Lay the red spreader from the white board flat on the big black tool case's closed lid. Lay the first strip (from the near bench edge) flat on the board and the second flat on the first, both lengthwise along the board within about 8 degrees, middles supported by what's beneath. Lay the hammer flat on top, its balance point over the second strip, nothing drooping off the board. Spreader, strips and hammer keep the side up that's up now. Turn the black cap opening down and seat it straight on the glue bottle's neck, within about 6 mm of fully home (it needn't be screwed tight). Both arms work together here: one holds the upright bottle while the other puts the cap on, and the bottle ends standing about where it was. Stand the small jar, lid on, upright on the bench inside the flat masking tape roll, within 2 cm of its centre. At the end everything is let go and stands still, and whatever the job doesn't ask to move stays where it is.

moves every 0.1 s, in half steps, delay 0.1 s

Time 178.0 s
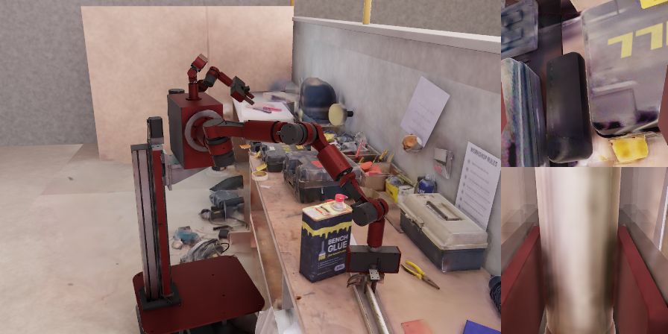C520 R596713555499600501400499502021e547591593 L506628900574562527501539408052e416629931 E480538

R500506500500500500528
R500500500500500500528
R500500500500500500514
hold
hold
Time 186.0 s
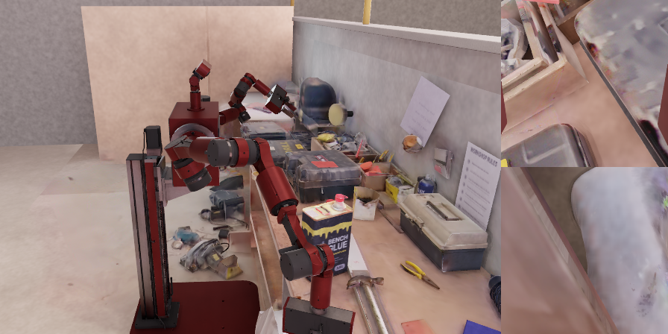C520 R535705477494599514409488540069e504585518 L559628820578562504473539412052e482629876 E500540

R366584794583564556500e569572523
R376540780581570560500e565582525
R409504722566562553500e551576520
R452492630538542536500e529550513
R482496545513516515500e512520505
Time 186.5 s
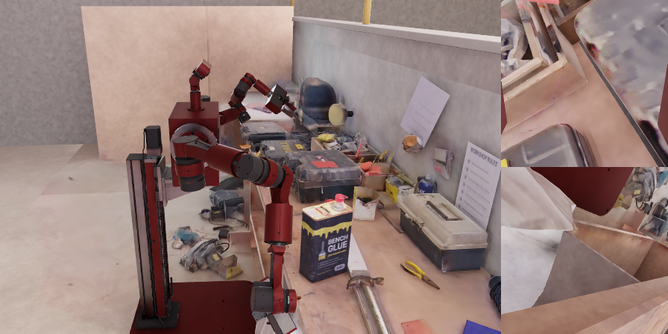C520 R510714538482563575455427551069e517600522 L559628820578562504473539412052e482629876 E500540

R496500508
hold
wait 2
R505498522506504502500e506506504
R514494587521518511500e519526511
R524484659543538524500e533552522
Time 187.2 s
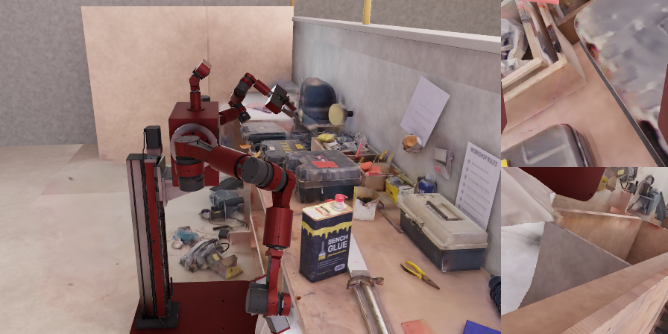C520 R510714546485556581463420548069e520605524 L559628820578562504473539412052e482629876 E500540

R534468708560552539500e540580532
R543452724570562551500e542600538
R552440709575570562500e536618544
R558442671579574572500e524630543
R556456625574572576500e508634542
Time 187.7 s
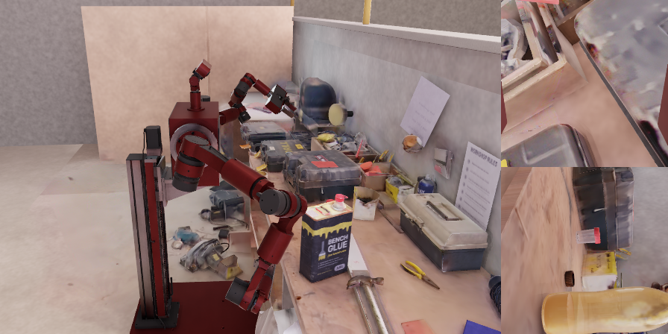C520 R525700604534494594527405484069e529631533 L559628820578562504473539412052e482629876 E500540

R548474580567568573500e496626540
R534494542555558563500e486610531
R519506519540544548500e483584523
R508508508523526529500e487550513
R500506502507510512500e494520506
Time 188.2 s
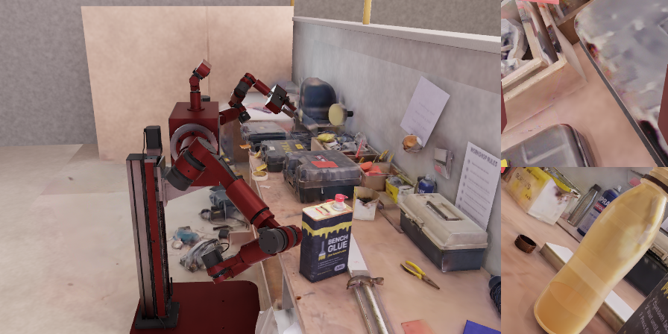C520 R533697616577486562546443431068e528655541 L559628820578562504473539412052e482629876 E500540

hold
hold
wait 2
R508500502502502502500e502502502
R524502507506510506500e504508510
R542504510509520512500e505518520
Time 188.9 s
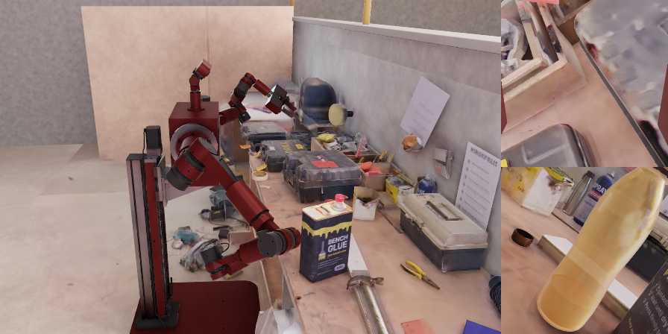C520 R535698616580488558545447428068e527658543 L559628820578562504473539412052e482629876 E500540

R555508515515528519500e505524526
R559510515519536523500e504530532
R555512515523538529500e504534538
R545516514524538533500e504532540
R533520512526538535500e502534540
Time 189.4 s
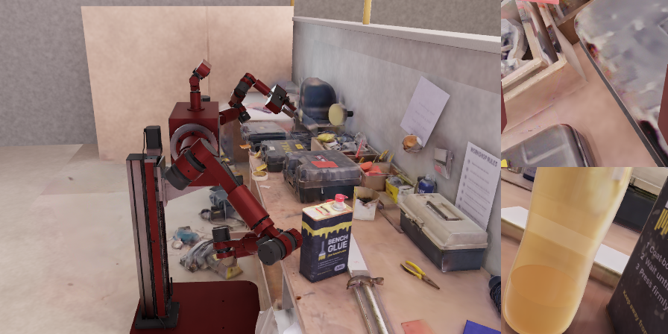C520 R550700620595500530528470409068e529665550 L559628820578562504473539412052e482629876 E500540

R521520513526534535500e500532538
R507520512522528533500e496530532
R499518512521524529500e497526528
R496514510515518523500e497520522
R496506506509508512500e497510512
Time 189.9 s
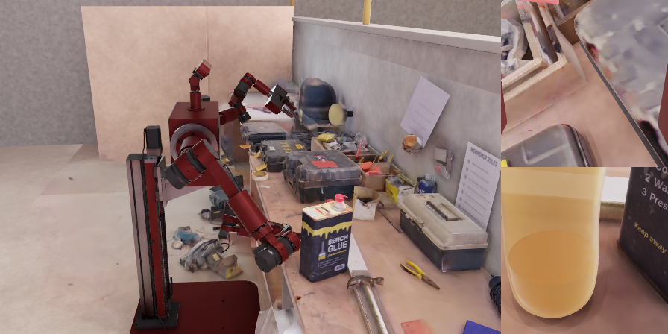C520 R553706623596527504505497400068e529673559 L559628820578562504473539412052e482629876 E500540

R498502502504502504500e500502502
hold
hold
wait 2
R516508509e502498500
R553528521e506490494
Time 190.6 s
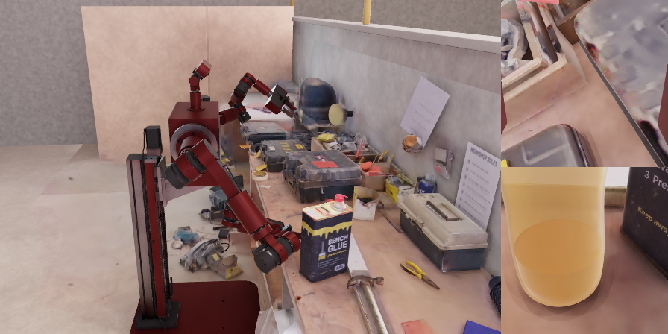C520 R554706623596529503503499400068e529673560 L559628820578562504473539412052e482630876 E500540

R581542522e508484490
R567534513e506486490
R530514503e502494496
R506502500
hold
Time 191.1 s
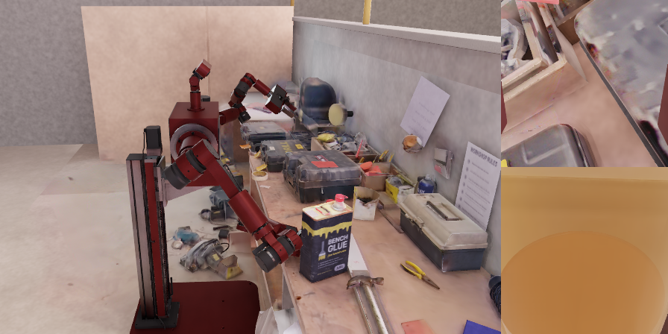C520 R567713627596529503503499400068e530671559 L559628820578562504473539412052e482630876 E500540

hold
hold
R500500500500500500473
R500500500500500500473
R500500500500500500489
R500500500500500500489
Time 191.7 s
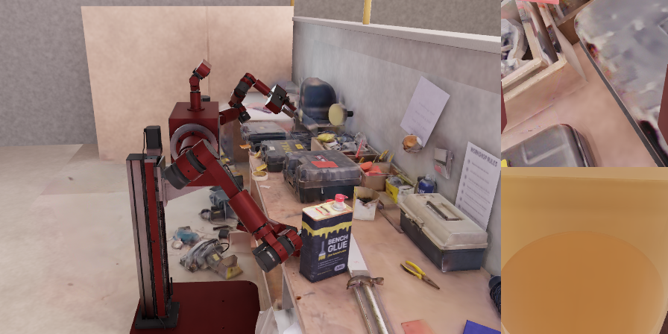C520 R567713627596529503503499400053e530671559 L559628820578562504473539412052e483630876 E500540

R500500500500500500489
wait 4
L511502473496504498500e516502493
L533510395488516495500e562504467
L544520306476528497500e609504435
L529524245470538498500e633506407
L500526234470542500500e628510393
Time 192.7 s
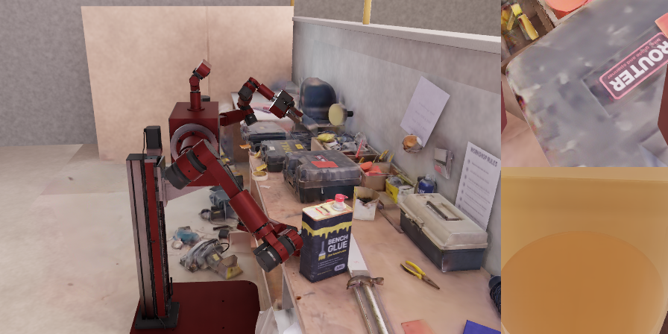C520 R567713627596529503504499400053e530671559 L566631784579558480458526413052e498631866 E500540

L474522268472536503500e601510399
L472514352482524503500e562506431
L487506443494510502500e524502471
L498500490
hold
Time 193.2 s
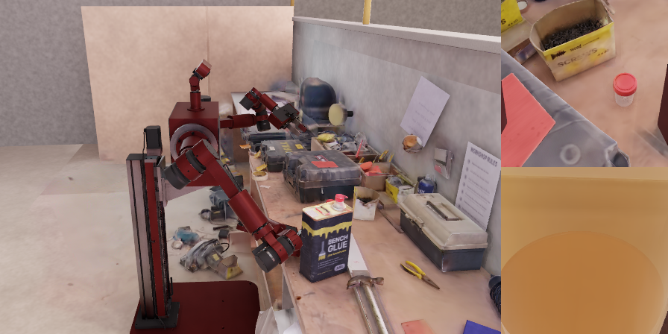C520 R567713626596529503503499400053e530671558 L562634750571555457442512420052e517634848 E500540

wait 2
L502502492500502500500e502504494
L516506469494506500500e509524482
L533512438488512499500e516552465
L548520412482516499500e519576447
L559532395478518499500e513600431
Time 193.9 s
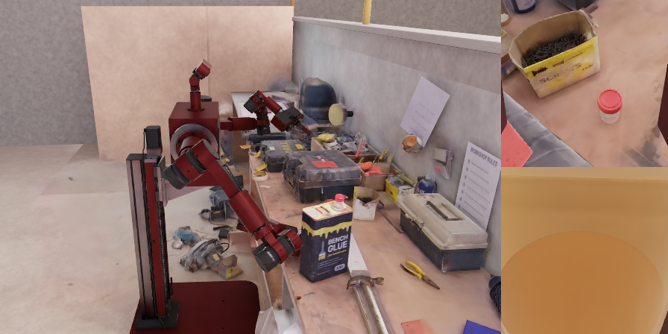C520 R567713627596529503503499400053e530671559 L568637741569552449437508423052e518641843 E500540

L566548385476516497500e504622414
L568566379474514497500e487638399
L566588381476512495500e465646390
L558610385478506493500e442646383
L540630386482502493500e420642376
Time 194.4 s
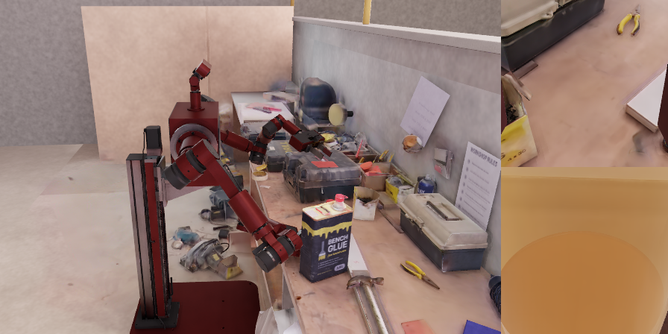C520 R567713627596529503503499400053e530671559 L586653710563535431427497431052e514674818 E500540

L519644393486502491500e400628375
L497654398490500494500e384610378
L473656399496500496500e378588382
L455642406498500494500e381564392
L442622417500500496500e388546408
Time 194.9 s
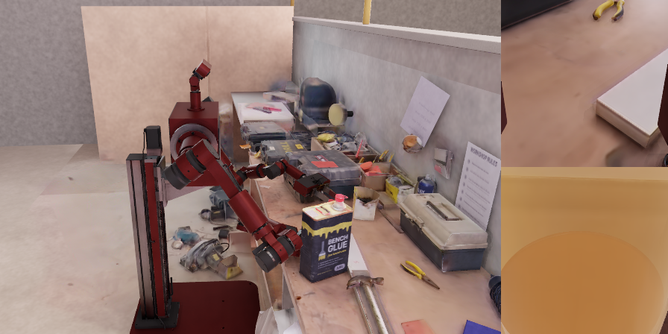C520 R567713627596529503503499400053e530671558 L586696680566523428427498432052e486704785 E500540

L441600429502502496500e408528423
L451572446e431516445
L470538468e460506468
L489514489e485502487
hold
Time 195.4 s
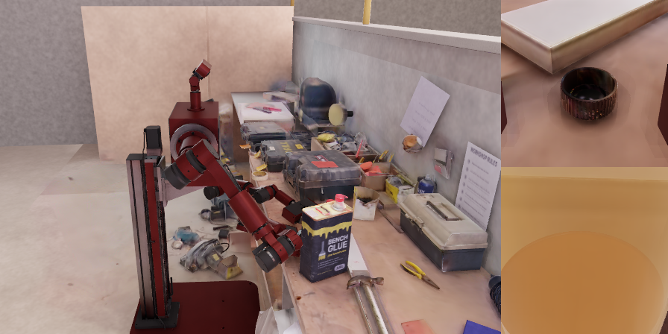C520 R567713627596529503503499400053e530671558 L576712668565523428426500433052e469710770 E500540

hold
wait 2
L511506489e508496490
L530520465e524486467
L541530450e532478454
L530520459e526480461
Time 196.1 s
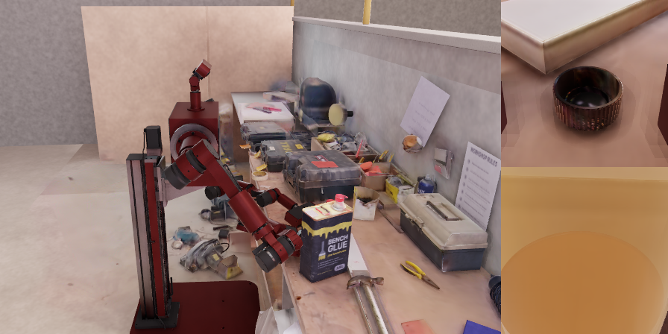C520 R567713627596529503503499400053e530671558 L580716663565523428426500433052e470709767 E500540

L513504483e511490483
L502498496
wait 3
L500502500
L500504500
hold
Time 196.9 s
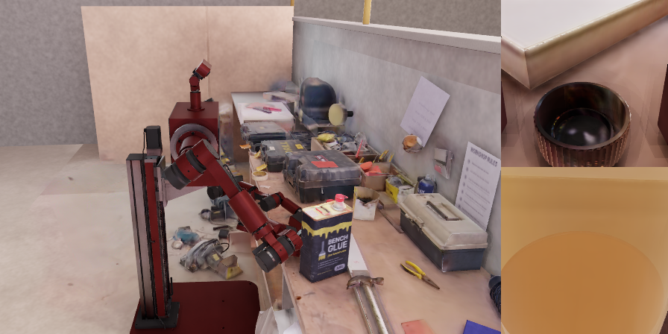C520 R567713627596529503503499400053e530671558 L583718659565523428426500433052e473706763 E500540

L500502500
L500502500500500500471
L500502500500500500471
L500500500500500500492
L500500500500500500495
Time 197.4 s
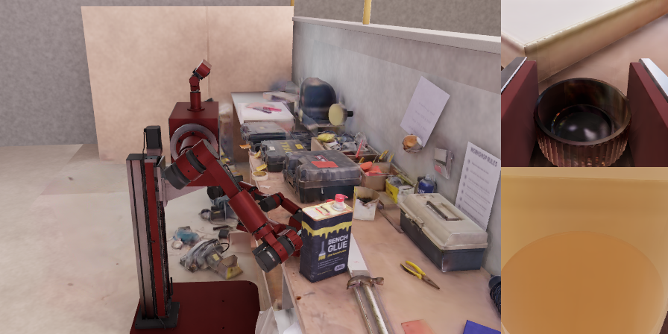C520 R567713627596529503503499400053e530671558 L583718659565523428426500433029e473706763 E500540

L500500500500500500495
L500500500500500500495
L500488500500500500505
L500476500
L500474500
L500474500
L500486500
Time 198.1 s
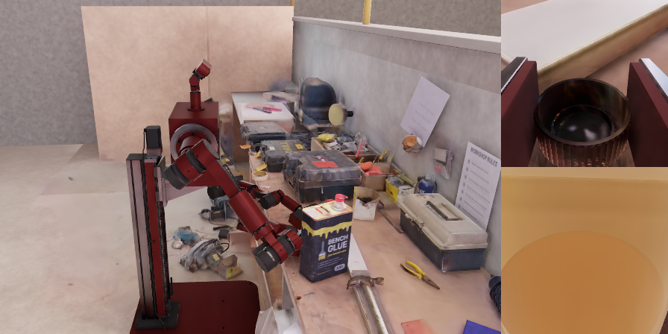C520 R567713627596529503503499400053e530671558 L583714659565523428426500433029e474706763 E500540

hold
hold
hold
L502498500502500498500e504498502
L504496498506502494500e508498502
L506490496513502487500e512496503
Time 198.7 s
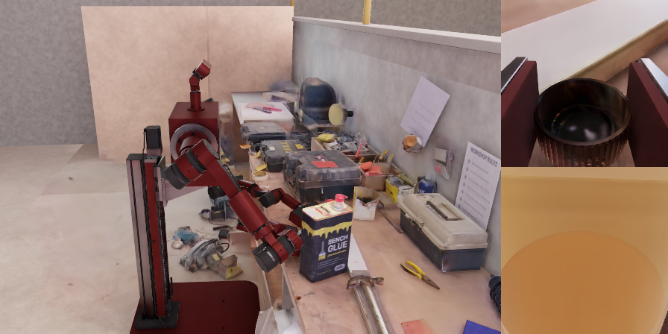C520 R567713627596529503503499400053e530671558 L583712659566523428426503433029e475706763 E500540

L510486495517502481500e516494503
L512482493523504475500e522492503
L514476493528504469500e526490503
L516470491532504464500e530488503
L519466489536506460500e534484504
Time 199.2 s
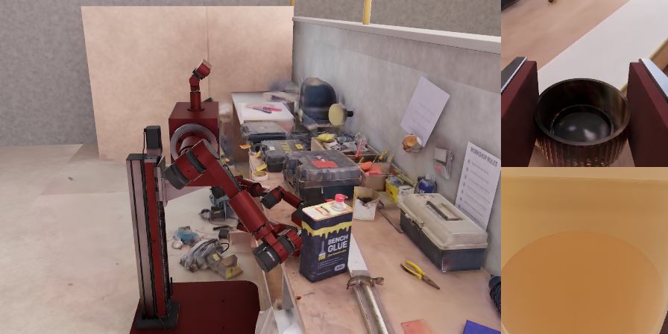C520 R567713627596529503503499400053e530671558 L587707657569522431429536440029e481703763 E500540

L519460487538506454500e536482504
L519452485541504450500e538480504
L517446483543504446500e540478504
L511442479543506442500e542476504
L507440476543506440500e542474504
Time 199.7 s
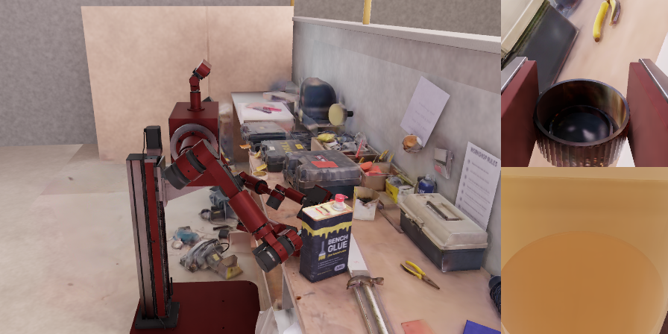C520 R567713627596529503503499400053e530671559 L591694652574513434456584467029e491698764 E500540

L503438472543504436500e542472504
L495436470543504434500e542470504
L488436467543506432500e542470504
L482440465543506432500e540468504
L474448461541508432500e540468504
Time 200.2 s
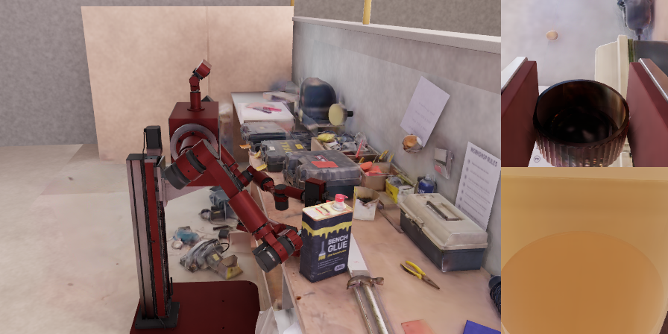C520 R567713627596529503503499400053e530671559 L589679645574496433509600504029e501691765 E500540

L466454460539508434500e536468504
L464462462537508434500e536466504
L460472462535510436500e534466504
L458482464535508438500e530468503
L458492468531508441500e528470501
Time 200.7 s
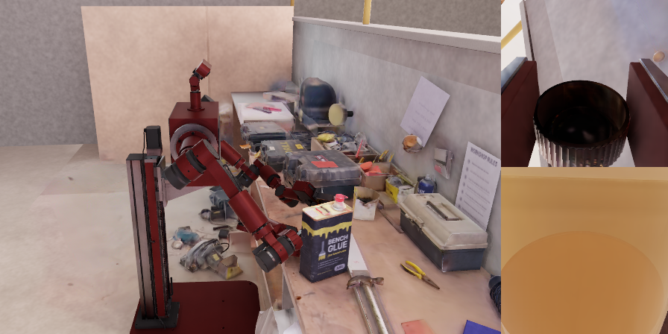C520 R567713627596529503503499400053e530671559 L580669634560479423565568533029e510683766 E500540

L457500472529510445500e526472503
L461508476527510449500e524472503
L465512480524510455500e520476501
L471514485522508461500e516478501
L477516487518508467500e514480501
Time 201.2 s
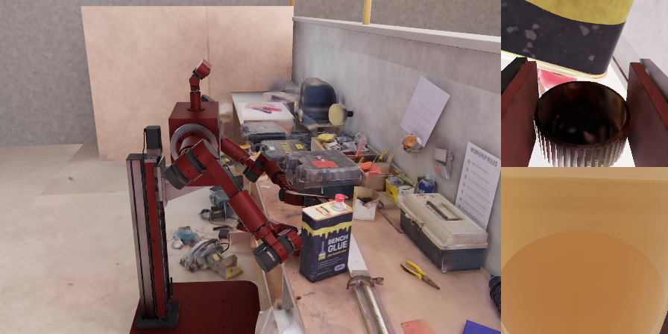C520 R567713627596529503503499400053e530671559 L569670627542475413590521537029e516676766 E500540

L480514491513506475500e512484501
L486512495509504480500e508490500
L492508498507504488500e504494500
L496502500e502498502
L500502500
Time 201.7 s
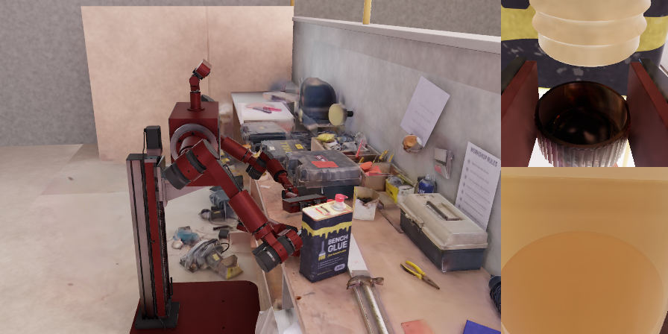C520 R567713627596529503503499400053e530671559 L565673625534477409594500534029e519673766 E500540

hold
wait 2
L500502498e498502498
L502504494e498500492
L504506496e498498492
Le498498496
